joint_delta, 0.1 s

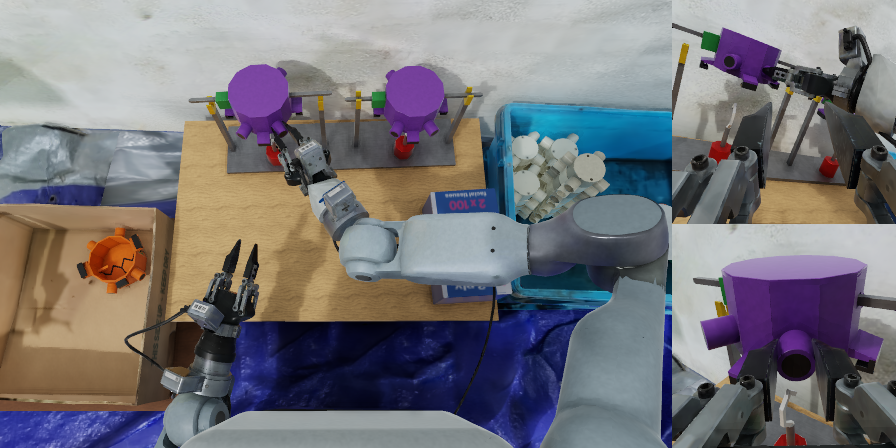R joints 3 64 -81 98 66 21 48, 565 117 390, 83 53 -14, 54 -84 -1, 23. L joints 113 -73 -26 -115 -34 -33 18, 333 167 398, 95 -27 17, -31 -88 36, 34. Camera 143 1 1184, 28 1 -96, 0 -100 -2

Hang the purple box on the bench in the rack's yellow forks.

R486507507471495505489477 L500499499500500501502501
